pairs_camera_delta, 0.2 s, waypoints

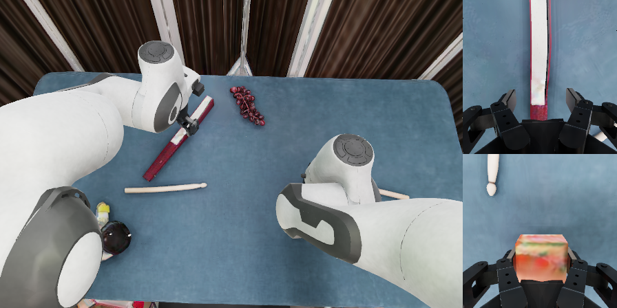R 206 118 830, -2 39 92, -9 92 -39, 54. L -153 -83 901, -2 36 93, 83 52 -19, 65. Camera 879, 1 -38 -92

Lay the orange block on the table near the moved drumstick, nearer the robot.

R: position x=+34 y=+43 z=-22 rotation rx=+0.2 ry=+0.2 rz=-0.4 grip=-40 | L: position x=+1 y=-5 z=+4 rotation rx=-1.0 ry=+0.5 rz=+0.2 grip=+1
